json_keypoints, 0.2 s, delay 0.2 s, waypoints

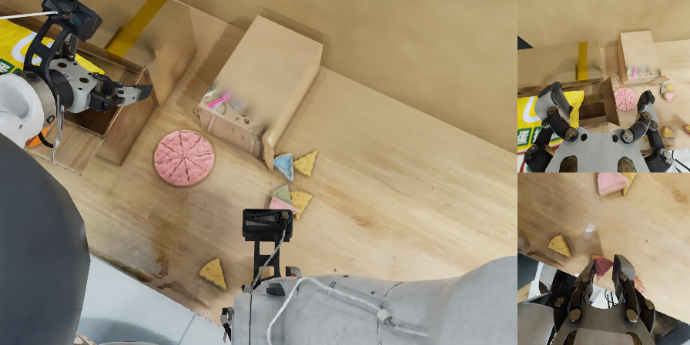R 327 -88 57, 36 18 -91, 47 -88 1, 29. L 465 253 215, 82 -10 -56, -12 -99 0, 120. Camera 154 -152 965, 33 18 -93, 48 -88 0
{"right": {"points": [283.5, -109.5, 166.8, 315.6, -66.2, 56.8, 338.8, -109.7, 57.5]}, "left": {"points": [365.7, 265.1, 282.1, 456.4, 183.6, 215.4, 473.0, 322.8, 215.2]}}

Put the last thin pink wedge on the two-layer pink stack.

{"right": {"points": [259.3, -109.6, 156.5, 301.4, -73.0, 48.5, 318.9, -107.4, 50.6]}}
